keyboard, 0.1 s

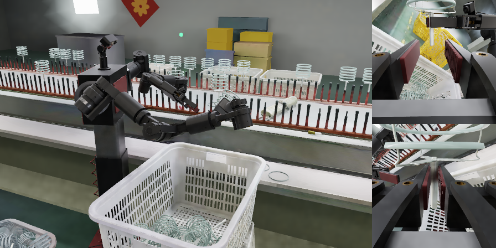R 155 491 1468, -11 43 90, 75 62 -21, 10. L 44 477 1538, 71 31 -63, -30 -69 -66, 36. Camera 915, 0 34 94, 100 0 0

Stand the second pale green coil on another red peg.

R> x10 L> d4 f3 s6
